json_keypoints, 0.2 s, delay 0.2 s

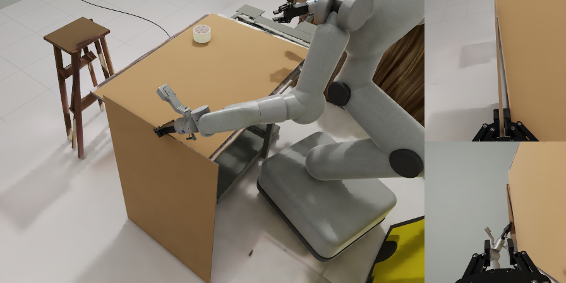R 407 69 197, 26 96 -8, -2 -8 -100, 24. L 239 743 32, 71 37 -60, 34 -92 -18, 6. Camera -532 996 913, 54 -34 -77, -54 -84 0
{"right": {"points": [375.5, -46.0, 207.4, 407.5, 71.1, 219.3, 406.5, 67.5, 175.2]}, "left": {"points": [153.4, 697.7, 102.9, 243.1, 730.7, 29.2, 234.4, 754.4, 33.8]}}

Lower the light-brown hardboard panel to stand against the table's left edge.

{"right": {"points": [375.7, -46.1, 207.3, 407.5, 71.1, 219.3, 406.5, 67.4, 174.7]}, "left": {"points": [148.9, 696.1, 101.7, 238.5, 731.0, 29.2, 231.8, 749.6, 32.7]}}
